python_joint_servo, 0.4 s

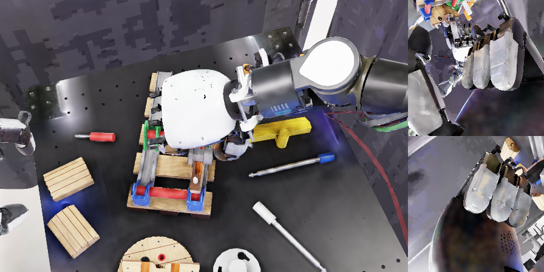R joints -15 -79 80 -116 30 27, 479 -14 87, -24 12 -96, -36 -93 -3, 34, tips 32 99 72, 33 40 78, 25 75 6, 39 75 -6, 52 74 -22. L joints 35 -36 62 31 -32 16, 456 213 181, 1 -64 -77, 91 -31 27, 58, tips 22 -109 71, 20 -27 74, 23 -72 9, 39 -70 -3, 56 -67 -12. Camera 171 74 698, 47 -14 -87, -29 -96 0
right.servo_j([-0.267, -1.373, 1.402, -2.028, 0.520, 0.465])
right.gripper.move(0.034)
right.move_thumb(0.032, 0.099, 0.072)
right.move_index(0.033, 0.040, 0.078)
right.move_middle(0.025, 0.075, 0.006)
right.move_ring(0.039, 0.075, -0.006)
right.move_little(0.052, 0.074, -0.022)
left.servo_j([0.619, -0.628, 1.088, 0.541, -0.565, 0.280])
left.gripper.move(0.058)
left.move_thumb(0.022, -0.109, 0.071)
left.move_index(0.020, -0.027, 0.074)
left.move_middle(0.023, -0.072, 0.009)
left.move_ring(0.039, -0.070, -0.003)
left.move_little(0.056, -0.067, -0.012)

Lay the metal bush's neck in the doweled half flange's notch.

right.servo_j([-0.269, -1.381, 1.413, -2.021, 0.528, 0.452])
right.gripper.move(0.056)
right.move_thumb(0.032, 0.103, 0.072)
right.move_index(0.033, 0.037, 0.079)
left.gripper.move(0.063)
left.move_index(0.020, -0.028, 0.074)
